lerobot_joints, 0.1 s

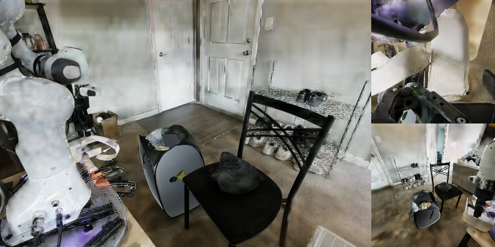R joints 27 -19 36 -168 31 143 24, 144 265 85, -14 -2 -99, -21 98 1, 78. Camera 2 -571 479, 59 67 -45, 74 -68 -3
{"j1.pos": 26.7, "j2.pos": -19.3, "j3.pos": 36.1, "j4.pos": -167.6, "j5.pos": 30.9, "j6.pos": 142.5, "j7.pos": 23.7, "grip.pos": 89}

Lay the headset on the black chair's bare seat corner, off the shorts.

{"j1.pos": 26.0, "j2.pos": -14.7, "j3.pos": 36.7, "j4.pos": -167.3, "j5.pos": 30.3, "j6.pos": 146.0, "j7.pos": 24.7, "grip.pos": 89}
